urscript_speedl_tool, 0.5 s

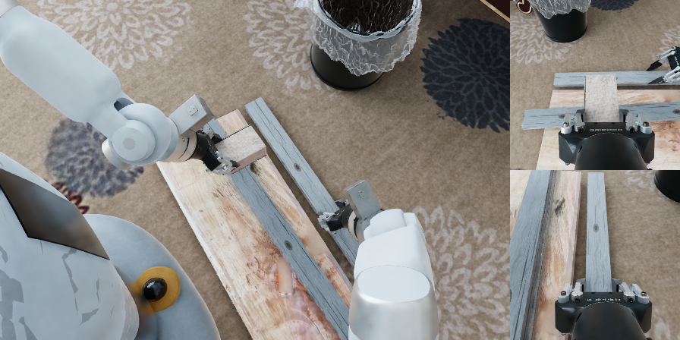R 168 1101 342, -25 87 42, 86 0 51, 48. L -52 957 416, 43 87 25, 51 -1 -86, 59. Camera 1128, 0 93 37, 100 0 0

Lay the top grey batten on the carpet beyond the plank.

speedl(in_tool([-0.005, 0.003, 0.009, 0.00, 0.00, 0.00]), a=5) # right
rq_move(245) # right
speedl(in_tool([0.000, 0.000, 0.000, 0.00, 0.00, 0.00]), a=5) # left
rq_move(133) # left
